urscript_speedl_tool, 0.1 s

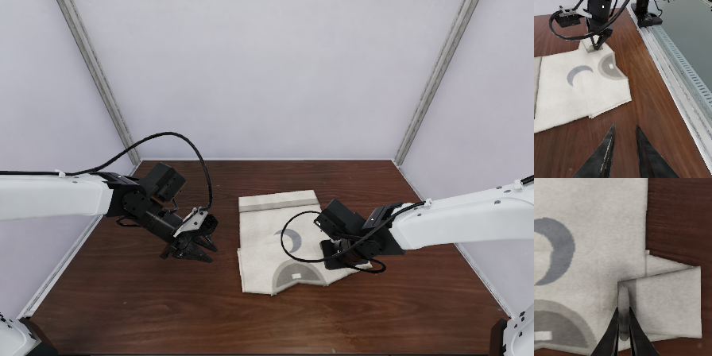R 178 553 335, -7 92 39, 99 1 15, 11. L -129 458 287, 74 65 -18, -23 -1 -97, 26. Camera 575, 0 63 77, 100 0 0

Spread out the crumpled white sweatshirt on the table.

speedl(in_tool([0.052, 0.017, -0.094, 0.23, 0.07, 0.09]), a=5) # right
rq_move(255) # right
speedl(in_tool([0.000, 0.000, 0.000, 0.00, 0.00, 0.00]), a=5) # left
rq_move(183) # left
